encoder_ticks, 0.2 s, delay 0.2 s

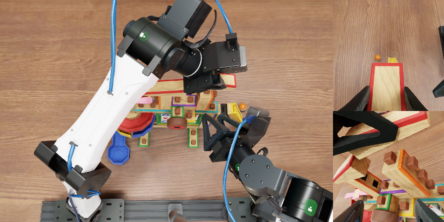R joints 63 37 42 -28 34 54, 199 -76 309, 85 42 -32, 15 -78 -60, 49. L joints -38 109 127 -78 34 43, 279 -88 348, -2 -70 -72, -100 1 2, 31. Camera 26 42 910, 31 -2 -95, -1 -100 2
2761,2468,2522,1727,2432,2658,49,1612,3286,3488,1163,2431,2533,31

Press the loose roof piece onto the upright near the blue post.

2761,2468,2522,1727,2432,2658,49,1611,3255,3427,1196,2443,2543,0
